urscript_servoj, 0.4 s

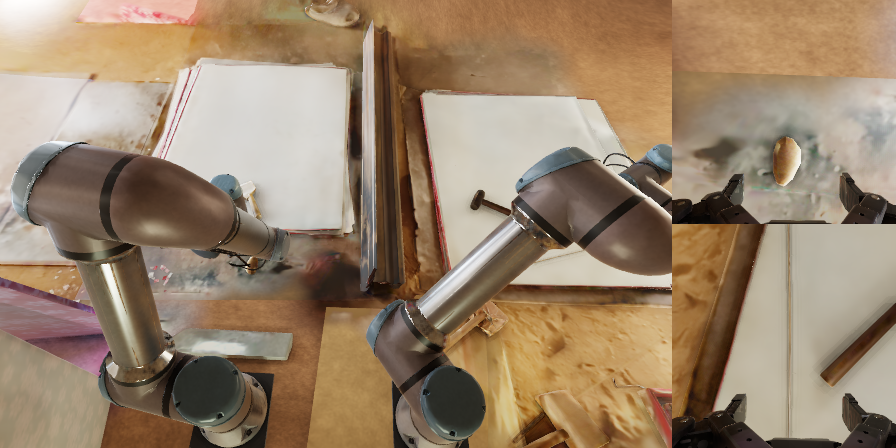R joints 35 -45 75 -120 -90 19, 531 -752 148, 0 0 -100, 96 29 0, 87. L joints 80 -69 134 -154 -90 -13, 435 277 87, 0 0 -100, -7 100 0, 87. Camera -138 -9 1108, 56 2 -83, 5 -100 1
servoj([0.6068, -0.7869, 1.3107, -2.0871, -1.5656, 0.3240]) # right
rq_move(1) # right
servoj([1.3895, -1.2105, 2.3314, -2.6803, -1.5682, -0.2344]) # left
rq_move(2) # left

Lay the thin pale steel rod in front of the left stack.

servoj([0.5896, -0.5847, 1.1913, -2.1698, -1.5657, 0.3069]) # right
rq_move(204) # right
servoj([1.3831, -1.1010, 2.3449, -2.8043, -1.5680, -0.2215]) # left
rq_move(82) # left
